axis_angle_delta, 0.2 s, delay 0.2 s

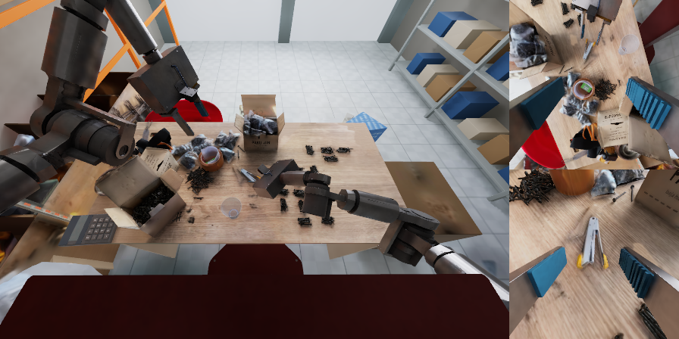R 405 -7 41, 44 51 -74, 75 -66 0, 64. L 449 168 290, -11 -29 -95, -94 34 0, 74. Base. Head 0 57. Camera 63 1 634, 54 0 -84, 0 -100 0

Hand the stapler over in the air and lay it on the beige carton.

right position: 0.1 0.5 -2.1; rotation: -0.01 0.29 0.96 0.3; gripper: 5.7
left position: 0.0 0.0 0.0; rotation: 0.56 0.55 0.62 0.1
base: 0.0 0.0 0.0
